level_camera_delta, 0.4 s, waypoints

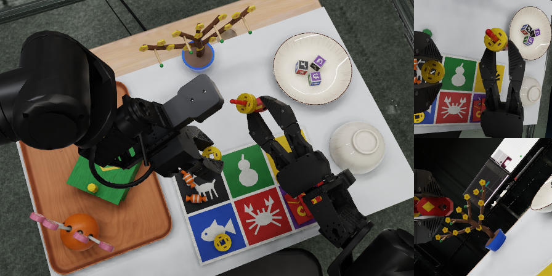R 100 710 255, -51 0 86, -66 64 -39, 28. L 5 698 160, 41 91 9, 43 -10 -90, 36. Camera 877, 0 96 26, 100 0 0

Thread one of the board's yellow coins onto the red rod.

R500500500500500500472 L509430560505488474464
